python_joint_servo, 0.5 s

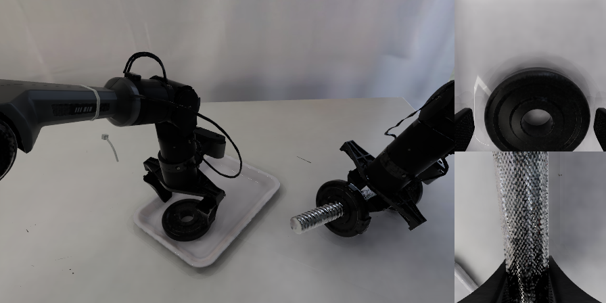R joints -4 108 -59 33 43 35, 358 -254 56, 18 29 -94, -85 -44 -30, 25. L joints -40 128 -101 0 64 -4, 380 47 39, 4 -2 -100, -57 -82 0, 99. Camera -10 -43 462, 79 2 -61, 0 -100 -4
right.servo_j([-0.076, 1.881, -1.035, 0.567, 0.745, 0.607])
right.gripper.move(0.025)
left.servo_j([-0.695, 2.233, -1.767, -0.007, 1.116, -0.066])
left.gripper.move(0.099)

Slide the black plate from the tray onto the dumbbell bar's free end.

right.gripper.move(0.000)
left.servo_j([-0.697, 2.251, -1.724, -0.007, 1.071, -0.066])
left.gripper.move(0.100)
